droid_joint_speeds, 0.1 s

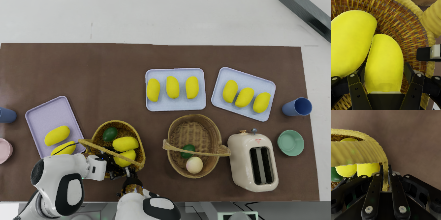R joints 45 7 16 -126 -23 146 146, 313 116 74, 31 13 -94, -87 -36 -33, 11. L joints -43 -18 16 -157 -46 145 68, 352 166 39, -2 -54 -84, -81 -48 33, 71. Camera 454 -4 851, 16 -2 -99, 0 -100 2

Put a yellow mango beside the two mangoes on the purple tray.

[0.00, 0.00, 0.00, 0.00, 0.00, -0.01, 0.01, 1.00, 0.01, -0.02, 0.00, -0.02, 0.00, 0.00, 0.01, 0.65]
